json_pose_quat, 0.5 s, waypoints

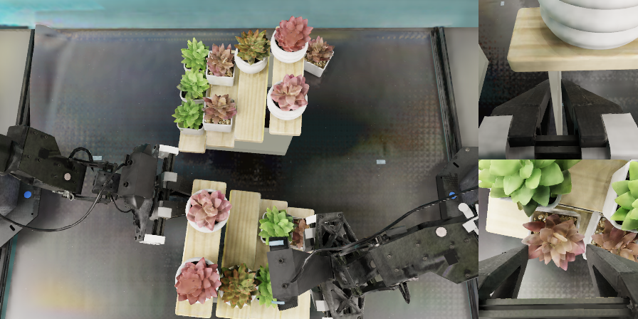R -131 -108 115, -2 26 -97, 99 13 2, 51. L -30 64 122, -8 -92 -39, -100 9 0, 7. Camera -166 21 811, 29 -2 -96, 1 -100 2
{"right": {"position": [-0.131, -0.108, 0.115], "rotation": [0.091, -0.653, -0.747, -0.091], "gripper": 0.051}, "left": {"position": [-0.030, 0.064, 0.122], "rotation": [0.409, 0.560, -0.616, 0.374], "gripper": 0.007}}

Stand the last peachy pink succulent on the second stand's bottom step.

{"right": {"position": [0.026, -0.139, 0.150], "rotation": [0.101, -0.742, -0.652, -0.123], "gripper": 0.060}, "left": {"rotation": [0.408, 0.560, -0.616, 0.374], "gripper": 0.000}}
